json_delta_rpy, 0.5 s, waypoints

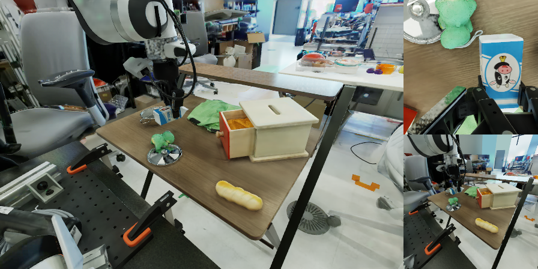R 572 128 66, 1 -2 -100, 22 98 -2, 38. Camera 232 -346 338, 59 61 -53, 69 -72 -5

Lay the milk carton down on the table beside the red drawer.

{"arm": {"position": {"x": -11.7, "y": 2.8, "z": 12.5}, "rotation": {"roll": 1.3, "pitch": 0.7, "yaw": 0.0}, "grip": 0.00}}
